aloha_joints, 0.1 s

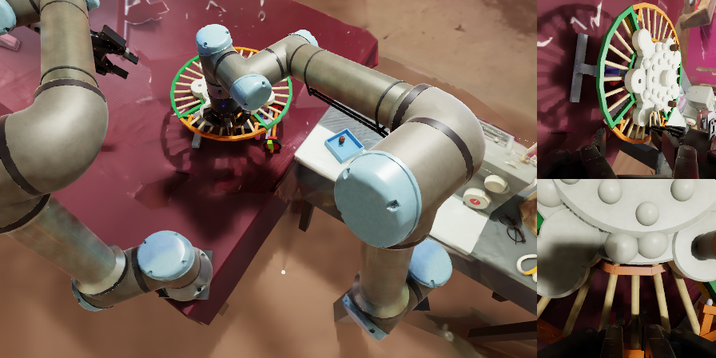R joints 130 -73 90 -107 -90 216, 377 182 196, 0 -1 -100, 8 -100 1, 16. L joints 112 -81 83 -72 -131 206, 460 439 351, 0 -71 -71, 7 -71 70, 60. Camera -198 44 975, 47 3 -88, 3 -100 -1
[1.954, -1.416, 1.457, -1.264, -2.282, 3.596, 0.69, 2.261, -1.277, 1.570, -1.871, -1.572, 3.762, 0.19]

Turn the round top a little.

[1.954, -1.416, 1.457, -1.264, -2.282, 3.596, 0.69, 2.281, -1.249, 1.534, -1.864, -1.572, 3.889, 0.19]
